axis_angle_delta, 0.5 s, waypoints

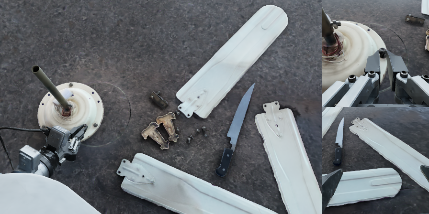R 289 -200 208, 79 15 -60, 16 -99 -3, 101. L 254 358 104, 84 9 -54, 16 -98 8, 10. Camera 111 -15 1172, 28 21 -94, 60 -80 0

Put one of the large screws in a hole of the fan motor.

left position: -5.1 10.8 0.7; rotation: 0.67 -0.68 0.30 14.5; gripper: 0.0
